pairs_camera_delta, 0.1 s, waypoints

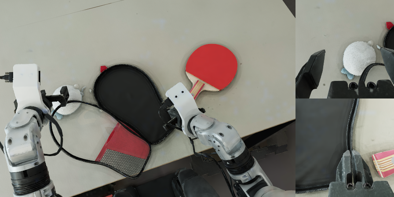R 68 37 731, -43 -22 87, 79 -56 25, 3. L -254 -21 642, -8 -49 87, 100 -8 5, 84. Camera 701, 0 -40 -92

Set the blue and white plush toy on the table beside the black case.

R: position x=+24 y=+24 z=-10 rotation rx=-0.2 ry=-4.2 rz=-9.1 grip=-3 | L: position x=+13 y=-2 z=+15 rotation rx=-1.8 ry=+2.6 rz=+4.4
